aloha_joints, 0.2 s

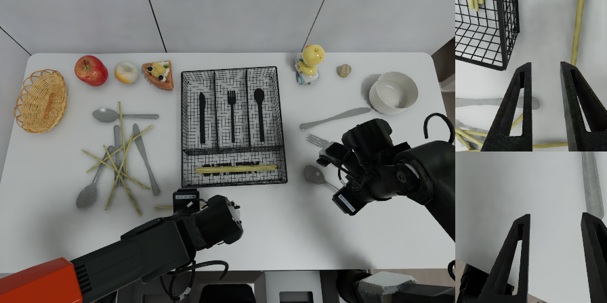R joints 19 96 -78 71 0 -21, 220 -266 97, 0 0 -100, 63 -78 0, 26. L joints -65 107 -84 56 24 26, 199 71 85, 40 -1 -92, -92 -3 -40, 14. Camera 147 1 699, 27 -1 -96, -2 -100 1
[-1.136, 1.864, -1.469, 0.982, 0.413, 0.445, 0.16, 0.324, 1.669, -1.366, 1.232, -0.008, -0.359, 0.28]

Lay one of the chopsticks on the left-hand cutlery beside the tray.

[-1.124, 1.862, -1.463, 0.983, 0.405, 0.443, 0.16, 0.324, 1.669, -1.366, 1.232, -0.008, -0.359, 0.28]
